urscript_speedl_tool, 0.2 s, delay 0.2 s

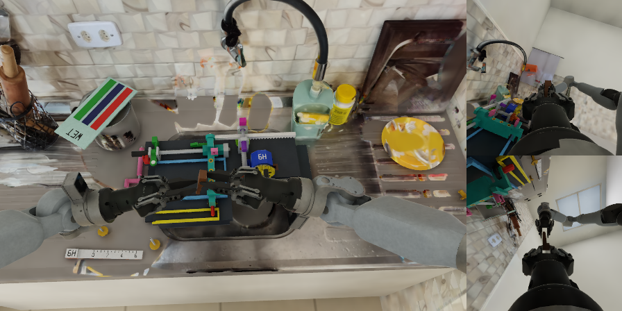R -55 651 303, -96 -26 6, 3 -34 -94, 23. L -85 674 300, 97 -23 12, 4 -36 -93, 22. Camera 952, 0 88 48, 100 0 0

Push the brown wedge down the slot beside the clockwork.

speedl(in_tool([0.000, 0.000, 0.000, 0.00, 0.00, 0.00]), a=5) # right
rq_move(255) # right
speedl(in_tool([-0.003, 0.001, 0.019, 0.00, 0.00, 0.00]), a=5) # left
rq_move(201) # left
